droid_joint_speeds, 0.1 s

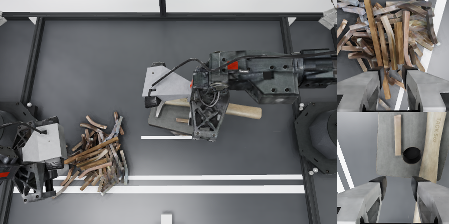R joints -5 9 5 0 79 3, 26 -85 175, 0 -1 -100, 99 -13 0, 27. L joints -29 -27 48 17 54 -52, -76 220 151, 9 -35 -93, -97 -25 0, 20. Camera -131 -13 704, 29 1 -96, 0 -100 -1

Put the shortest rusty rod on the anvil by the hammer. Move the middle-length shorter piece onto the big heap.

[-0.01, 0.01, -0.01, 0.00, 0.00, -0.01, 0.51, 0.00, 0.00, 0.00, 0.00, 0.00, 0.00, 0.65]
